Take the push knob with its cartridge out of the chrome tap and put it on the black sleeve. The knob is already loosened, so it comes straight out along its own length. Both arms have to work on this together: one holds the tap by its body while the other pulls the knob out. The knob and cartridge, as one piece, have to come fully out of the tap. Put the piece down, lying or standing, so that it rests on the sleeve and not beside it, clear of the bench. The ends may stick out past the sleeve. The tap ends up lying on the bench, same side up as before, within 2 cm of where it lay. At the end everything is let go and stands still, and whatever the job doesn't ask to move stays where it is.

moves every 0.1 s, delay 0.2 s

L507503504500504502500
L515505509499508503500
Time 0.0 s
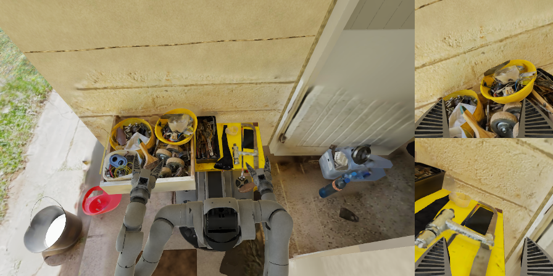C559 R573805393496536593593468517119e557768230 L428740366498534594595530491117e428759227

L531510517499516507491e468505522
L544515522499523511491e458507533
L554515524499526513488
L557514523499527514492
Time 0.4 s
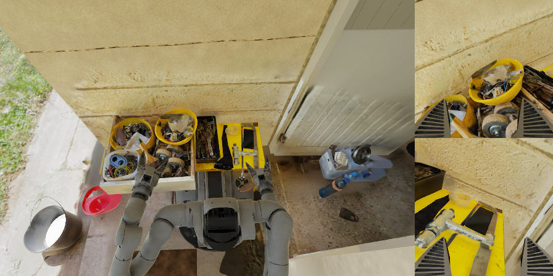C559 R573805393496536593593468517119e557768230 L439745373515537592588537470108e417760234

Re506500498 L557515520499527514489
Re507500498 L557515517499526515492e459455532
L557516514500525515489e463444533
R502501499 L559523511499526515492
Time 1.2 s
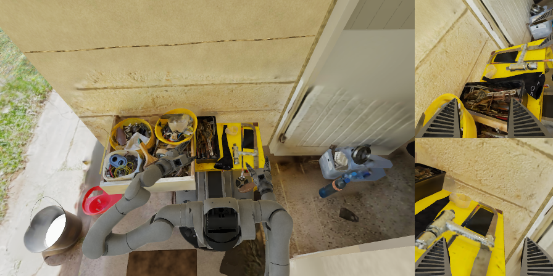C559 R572804394496536593593468517119e558768230 L484760389554556563527560425077e387732271

R499502499 L547529503503525515489
R497502499499501502500 L543530502507526511492
R498502499 L527515502503515508500
R494501500499501503487 L536503507506518511500e503532590
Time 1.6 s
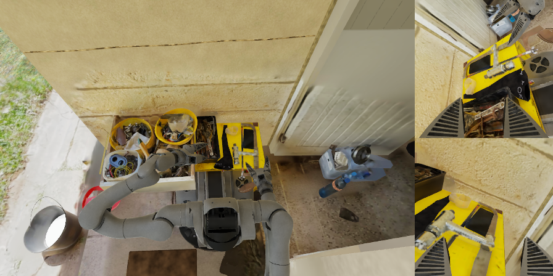C559 R572805393496536593594469517119e558768230 L502775390561566544488563423062e385721293

R493501501499501503487 L525498513506514510500e502528578
R493500501499502504495 L543503516509524514500e513541611
R484501502499503507485 L563510519512534519500e529538640
R479502503498504510485 L580518522514543525500e548527660
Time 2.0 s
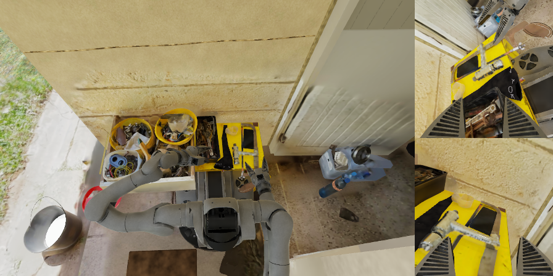C559 R569805393495538592595474516105e556768230 L501781393560569541483561423062e385729303

R477505503498504511475 L590528526516549532500e569511673
R476506503498505511482 L596540529519555539500e589492678
R476509503497505511480 L596552533522557547500e611469675
R477510503497504511488e491504506 L590563538524558553500e630448663
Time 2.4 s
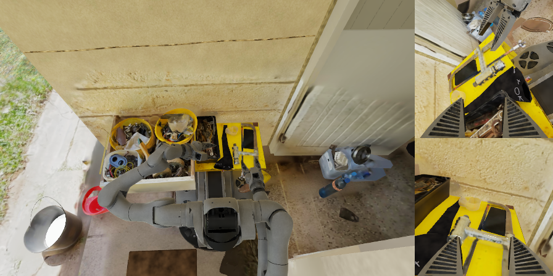C559 R558807394494540592599489511070e552767231 L512784400564570531466562429062e390740326

R481510503498504510494e494504505 L577568541526555557500e641425641
R482510502498503509500 L561565544528550557500e647411610
R485508501498502507500 L540552545527540550500e633413574
R488507501498502506500 L525531543523529539500e611427540
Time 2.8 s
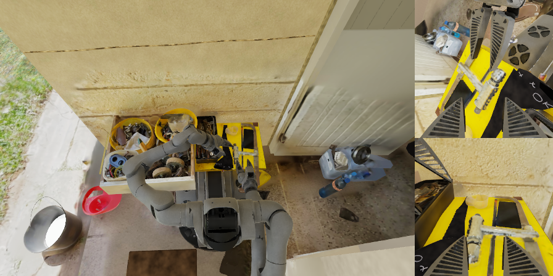C559 R550810395493542590600504506057e548768233 L536801407547587513421548463062e415735359

R492505501499502504500 L518501530514516520500e567452513
R495503501e506505501 L513494513506507507500
R497501501e508506500 L505498504502503503500
R497500501 L502500501e505492499
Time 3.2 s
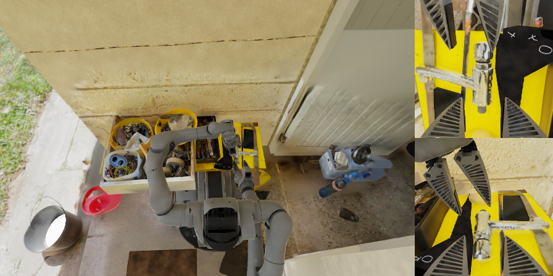C559 R547812395493544590599510503057e546767233 L542810419517596523402519494062e444716375

Le502493499
L502497500
L501499499
hold
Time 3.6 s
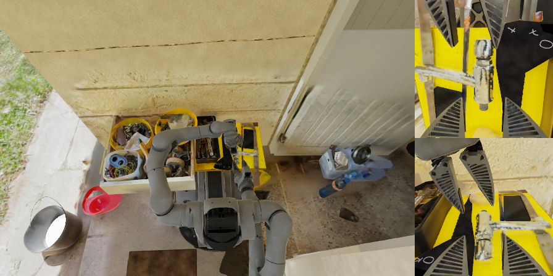C559 R546812395493543590599510503057e548768233 L542810420516596523402517495062e448714375

hold
R499504501 L502505500500500502500
R498508503 L504510501500500504500
R499511506 L506517502500500507500
R500513509 L507522504500501509500e543487496
R500513509e506514508 L506522504501501509500e545485493
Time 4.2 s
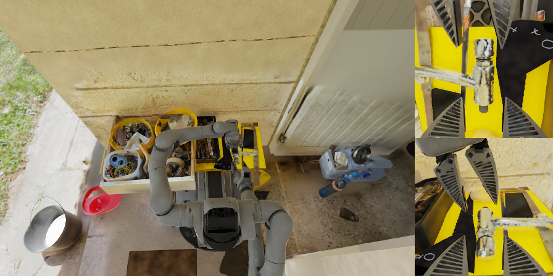C559 R545816395492544589599510504057e548770235 L543814420510597522401512494062e454713375

R500511509e509514507 L507512507502501508500
R500507508 L506512504501501505500
R501505507 L504512501
R502503505 L502510500e512490495
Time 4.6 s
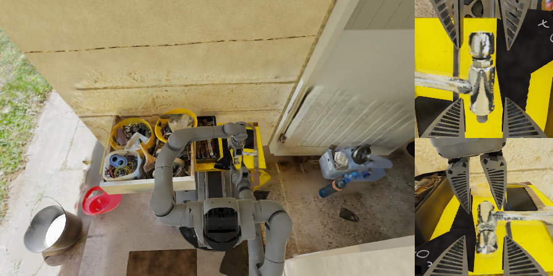C559 R543822398492544589599510504057e549774237 L544822422500597523400501495062e467710374

R503501504 L501507501e513484493
R503499503501501501460e507505501 L503496504501500500460
R502498502501501501460e507504500 L502496502500500500460
R502498501501500499461 L501499500500500500460
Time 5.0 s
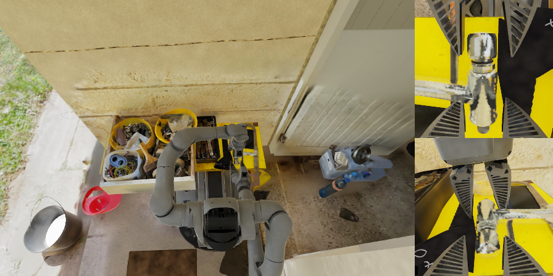C559 R543823399492544589599511503039e549775238 L545825423499597523400500495041e472708373

R502498501500500499462 L501499500500500500460
R502498501500500500462 L501499500500500500460
R502498501
R502498501
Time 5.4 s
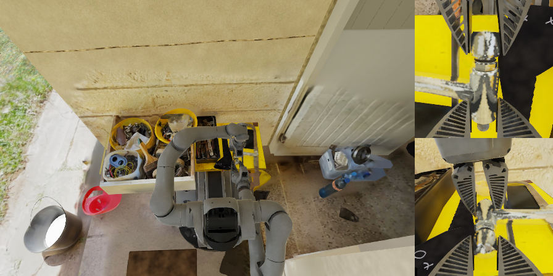C559 R544823399492544589599511503039e551776238 L545825423499597522400500495041e472708372

R502498501
R502498501
R501498501
R501498501
R501498501
R501499501
R501499501
hold
R501499500
hold
R501499500
R501499499
R501499497
R501499493
R501499489
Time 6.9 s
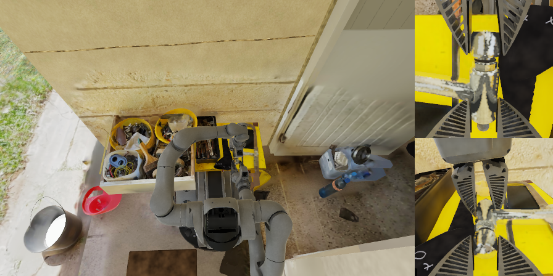C559 R544823399492544589599511503039e551775237 L545825422499598522400500495041e472708372

R501499487 L500500503
R500499486e509487487 L499499506
R500498486499500500490e508487488 L498500506
R500496486 L499500503
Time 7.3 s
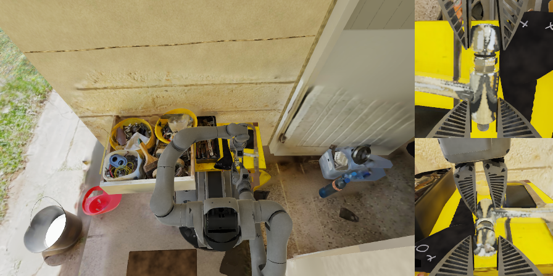C559 R544823395492544589599511503039e552771234 L545825422499598522400500496041e472708372

R499495483 L499500502
R499494481 L499500502
R500495483 L499500503
R500495486 L499500503
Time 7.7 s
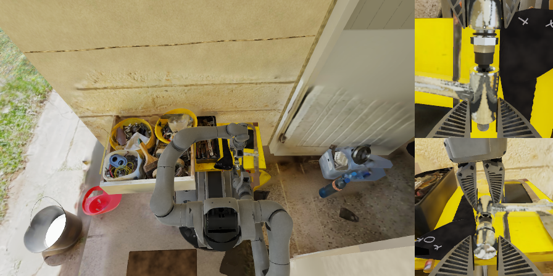C559 R544821389492545589599511503039e555765229 L545825422499598522400500496041e472708372

R500497492 L499500503
R500499497 L499500502
L499500502
L499500502
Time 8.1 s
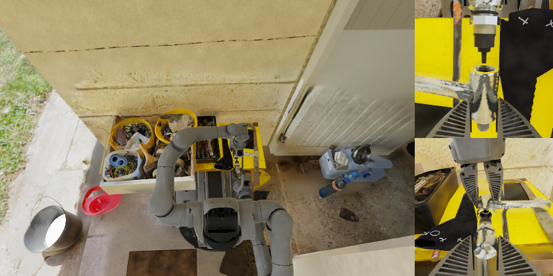C559 R544820385492545589599511503039e557760226 L545825422499598522400500496041e472708372

L499500503
L499500503
L499500502
L499500502
L499500502
L499500502
L499500502
L499500502
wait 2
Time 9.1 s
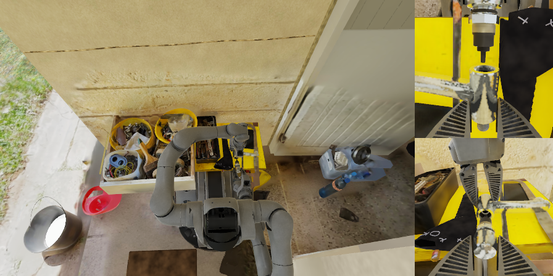C559 R545820385492545589599511503039e557760226 L545825422499598522400500496041e472708372

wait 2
R494497500
R489495501500499502490
R481493505500497504490
R473491509501497505490
R473491517501497505490
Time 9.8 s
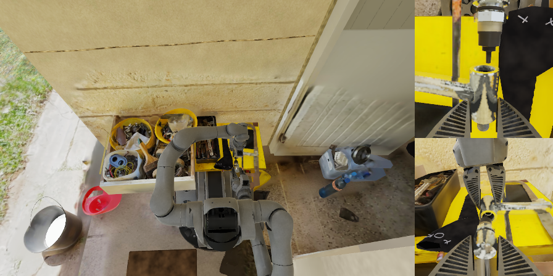C559 R540818385490544589599513504039e556761227 L545825422499598522400500495041e472708372

R478495522501497505490
R483499525501497505490
R487504524501497505490
R495509518501498502490
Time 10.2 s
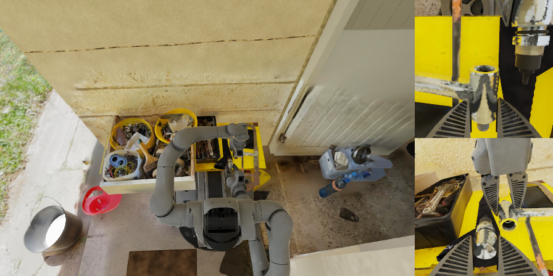C559 R530816392483542589598520509039e553768231 L545825422499598522400500495041e472708372

R497512512
R498510506
R500505504
R500502502
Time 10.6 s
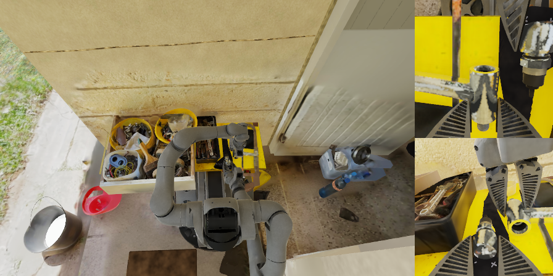C559 R529820397481542589597522510038e551774236 L545825422499598522400500495041e472708372

R500500502
hold
hold
hold
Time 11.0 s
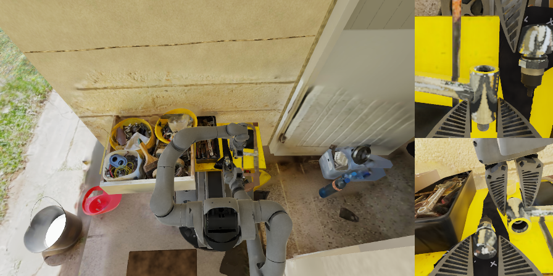C559 R529820397481541589597522510038e551774237 L545825422499598522400500495041e472708372

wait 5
R500501500500500501514 L500500500500500500514
R500501500500500501512 L500500500500500500512
R500500500500500500511 L500500500500500500511
hold
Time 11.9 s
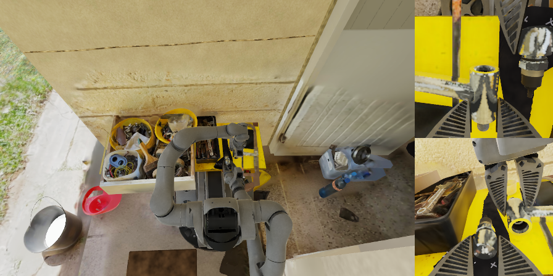C559 R529820398480541589597523511046e551775237 L545825423499597522400500495047e472708372

hold
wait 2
R501497499500500500509 L500497500500500498509
R502494499500500500509 L500494500500500497509
R503488496499500500505 L500484502500500495505e489480498
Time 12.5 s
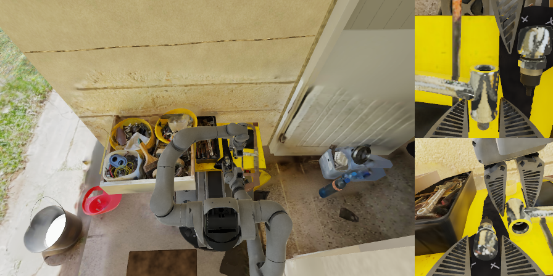C559 R529820398481541589597523511052e551775237 L545825422500598522400501496053e471706372

R504483492 L501476502500500493500e484473496
R505480489 L500469504501500492500
R506481486 L499470503500499491500
R505487487 L499477501500499492500
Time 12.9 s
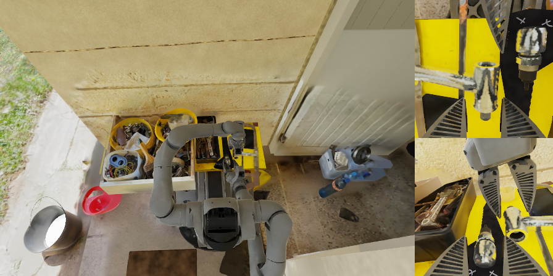C559 R531812396481541589597523510056e551773235 L545817423509597523401510496055e465701372

R502493489 L499484501500499495500
R500499493 L500492500e496491497
R499502496 L501497499e502493497
R499502498
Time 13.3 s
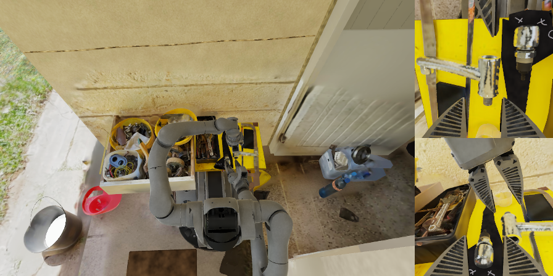C559 R533808393481541589597523510056e553769232 L545810424516596524402518495055e458696371

R499502498 L501500497
R499502498 L501501497
R499502498 L501501497
R499502498 L501501497
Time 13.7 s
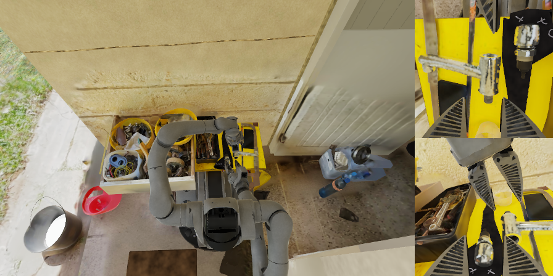C559 R533808393481541589597523510056e553769232 L545810424516596524402518495055e458695370

R499502498 L501501498
R499501499 L501501498
R499501499 L501501497
L501501497
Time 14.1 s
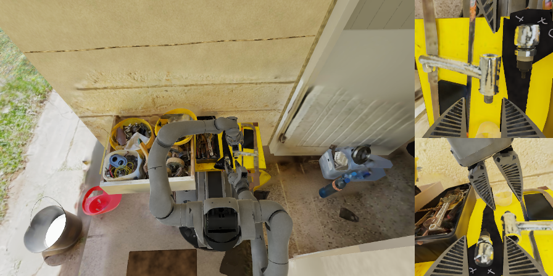C559 R533808393481541589597523510056e553769232 L545810424516596524402518495055e458695370

L501501497
L501501497
L500501497
L500501497
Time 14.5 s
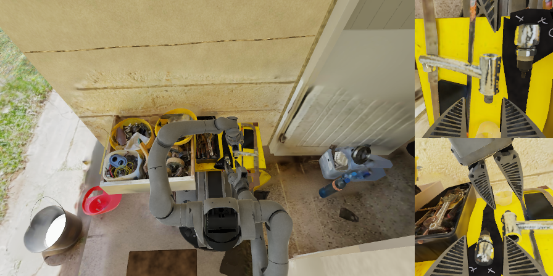C559 R533808393481541589597523510056e553769232 L545810424516596524402518495055e458695370

L500501498
L500501498
L500501498
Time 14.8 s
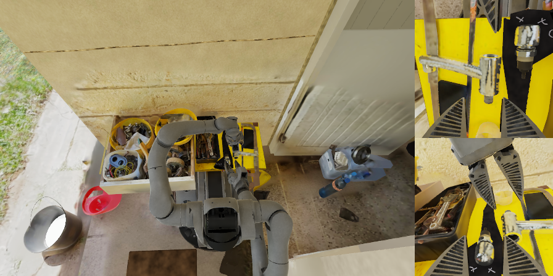C559 R533808393481542589597523511056e553769232 L545810424516596524402518495055e458695370

done
